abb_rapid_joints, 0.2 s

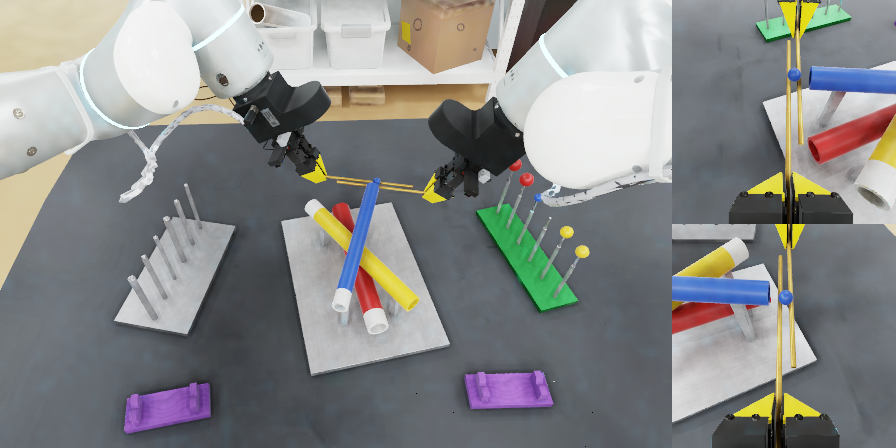R joints 24 -46 -13 101 -13 56 -53, 685 -131 81, 10 49 -87, 98 -21 -1, 3. L joints 4 -64 -10 60 27 22 84, 732 47 84, -11 -49 -86, -98 20 1, 4. Camera 183 23 592, 66 -1 -75, -2 -100 -1
T_ROB_R: MoveAbsJ [24.0,-45.6,-12.8,101.0,-13.1,55.8,-52.9], vmax, fine, tool0;
T_ROB_R: g_MoveTo 3.4;
T_ROB_L: MoveAbsJ [4.4,-63.6,-10.0,59.6,27.3,22.1,84.0], vmax, fine, tool0;
T_ROB_L: g_MoveTo 3.6;

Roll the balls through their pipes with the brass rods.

T_ROB_R: MoveAbsJ [24.6,-44.5,-12.5,101.0,-13.0,54.9,-52.6], vmax, fine, tool0;
T_ROB_R: g_MoveTo 0.0;
T_ROB_L: MoveAbsJ [3.6,-63.0,-10.3,59.3,27.0,21.5,83.6], vmax, fine, tool0;
T_ROB_L: g_MoveTo 0.0;
